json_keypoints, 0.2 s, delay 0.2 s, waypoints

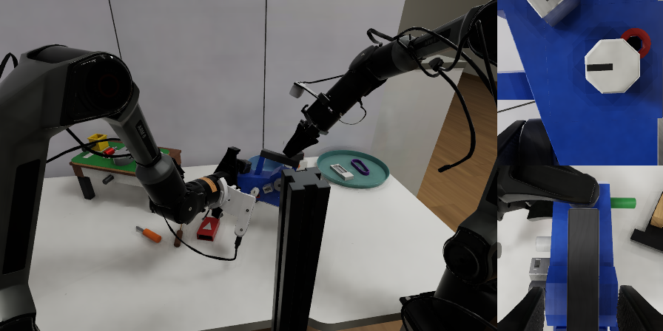R 330 -127 206, 9 63 -77, 88 -41 -23, 41. L 356 -23 127, 72 -63 -28, -12 28 -95, 64. Camera -224 70 498, 85 -16 -50, -18 -98 0
{"right": {"points": [318.6, -203.4, 298.5, 302.9, -114.9, 213.4, 356.5, -140.1, 199.2]}, "left": {"points": [269.4, 53.0, 160.1, 351.0, -11.1, 86.6, 360.9, -35.0, 166.6]}}

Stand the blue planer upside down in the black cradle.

{"right": {"points": [343.8, -244.0, 289.4, 341.6, -139.9, 222.1, 393.9, -169.0, 204.3]}, "left": {"points": [269.1, 53.2, 159.9, 353.0, -16.7, 105.7, 358.2, -29.0, 147.0]}}
